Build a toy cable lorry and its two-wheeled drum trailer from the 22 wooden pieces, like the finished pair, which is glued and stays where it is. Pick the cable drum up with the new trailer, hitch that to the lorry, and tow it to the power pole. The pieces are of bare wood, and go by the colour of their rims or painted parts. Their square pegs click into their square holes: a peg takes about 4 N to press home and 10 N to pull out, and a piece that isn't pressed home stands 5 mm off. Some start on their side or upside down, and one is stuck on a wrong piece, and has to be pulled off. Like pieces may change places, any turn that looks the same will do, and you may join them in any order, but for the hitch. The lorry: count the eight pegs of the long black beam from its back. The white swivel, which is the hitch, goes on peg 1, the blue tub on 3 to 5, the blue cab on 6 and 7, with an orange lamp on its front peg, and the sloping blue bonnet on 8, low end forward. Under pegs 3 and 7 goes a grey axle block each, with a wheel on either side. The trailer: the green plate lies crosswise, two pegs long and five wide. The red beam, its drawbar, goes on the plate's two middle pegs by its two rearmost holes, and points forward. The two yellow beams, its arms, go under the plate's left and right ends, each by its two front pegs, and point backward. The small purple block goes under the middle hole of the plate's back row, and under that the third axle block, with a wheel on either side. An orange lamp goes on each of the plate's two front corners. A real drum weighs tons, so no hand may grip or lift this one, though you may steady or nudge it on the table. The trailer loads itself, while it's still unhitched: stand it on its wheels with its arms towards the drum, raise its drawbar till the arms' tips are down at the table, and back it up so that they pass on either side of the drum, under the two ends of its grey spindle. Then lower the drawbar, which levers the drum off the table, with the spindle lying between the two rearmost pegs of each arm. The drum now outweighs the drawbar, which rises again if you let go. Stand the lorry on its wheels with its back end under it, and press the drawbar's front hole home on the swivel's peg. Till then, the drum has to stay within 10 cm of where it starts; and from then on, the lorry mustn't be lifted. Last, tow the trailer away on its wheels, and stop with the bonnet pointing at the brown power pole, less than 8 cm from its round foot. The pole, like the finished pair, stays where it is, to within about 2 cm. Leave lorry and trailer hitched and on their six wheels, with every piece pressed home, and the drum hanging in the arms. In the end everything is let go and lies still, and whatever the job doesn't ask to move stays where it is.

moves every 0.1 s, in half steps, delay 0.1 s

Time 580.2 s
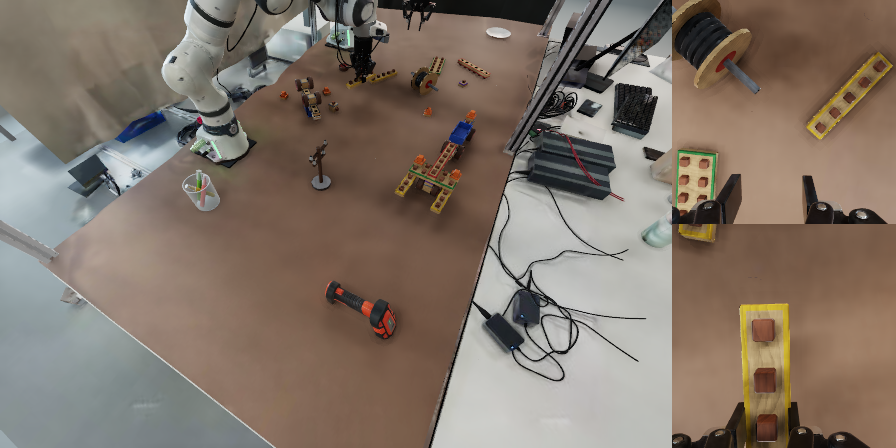C556 R524669559500600497567498426032e452552480 L584639613499600500404499526046e515523697

R531568524507486499490
R528562524508488501490
R526556522507490499490
R525550521507492499490
